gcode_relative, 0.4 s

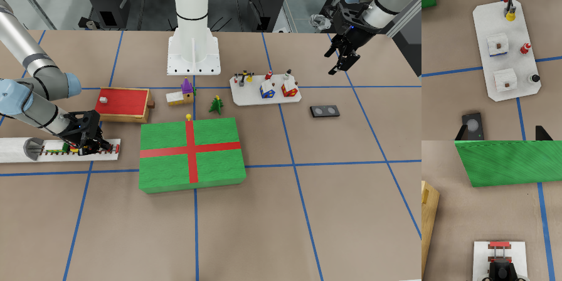R 512 -346 47, 1 26 -97, 100 -2 0, 22. L 276 510 205, -2 -14 -99, -99 14 0, 88. Camera 804 7 707, -41 7 -91, 6 100 5

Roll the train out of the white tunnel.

T1 G91 G1 X-0.7 Y3.7 Z0.0 A0.0 B0.0 C0.0 S0.1
